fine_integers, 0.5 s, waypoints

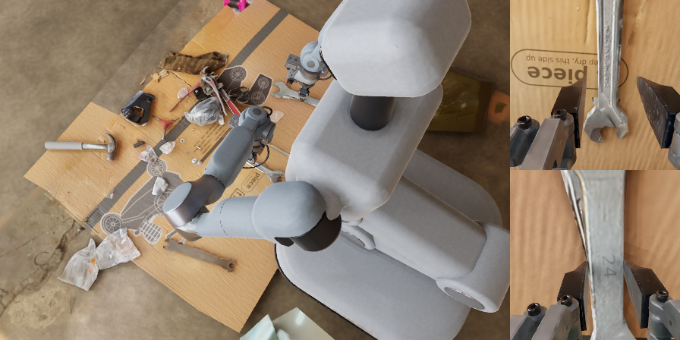R 231 -360 10, 0 -1 -100, 15 -99 1, 29. L 246 -20 75, -5 3 -100, 0 -100 -3, 39. Camera 16 368 1450, 15 -24 -96, -85 -53 0
23065,-36013,971,31239,2318,-36,2855,24642,-2043,7532,-31082,39,736,3875

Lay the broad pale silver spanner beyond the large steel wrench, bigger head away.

22958,-36084,6912,31235,2319,-34,0,24638,-2043,7534,-31074,38,742,3944
